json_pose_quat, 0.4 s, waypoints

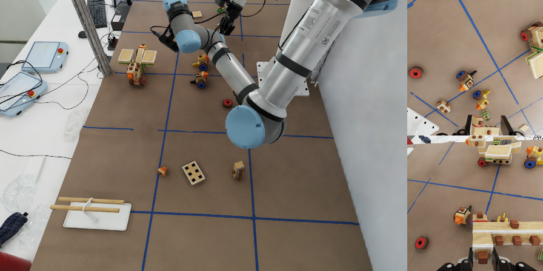R 346 -63 207, 40 33 -86, 31 -93 -21, 31. L 499 155 311, -4 -47 -88, 82 -51 24, 45. Camera 385 1124 1007, 2 -57 -82, -100 -4 0
{"right": {"position": [0.346, -0.063, 0.207], "rotation": [0.141, -0.955, -0.128, -0.226], "gripper": 0.031}, "left": {"position": [0.499, 0.155, 0.311], "rotation": [0.206, 0.860, 0.449, -0.128], "gripper": 0.045}}

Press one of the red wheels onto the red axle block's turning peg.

{"right": {"position": [0.432, 0.030, 0.245], "rotation": [0.168, -0.796, -0.375, -0.445], "gripper": 0.000}, "left": {"position": [0.499, 0.154, 0.311], "rotation": [0.206, 0.859, 0.449, -0.130], "gripper": 0.046}}
